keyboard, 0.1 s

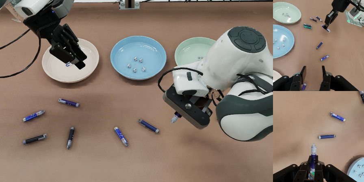R 132 752 429, -23 97 10, -77 -24 60, 12. L -147 641 526, 59 77 -27, 2 -34 -94, 41. Camera 854, 1 83 55, 100 -1 0

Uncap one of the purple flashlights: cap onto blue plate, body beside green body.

R> a6 r1 w2 k1 e4 j2 x12
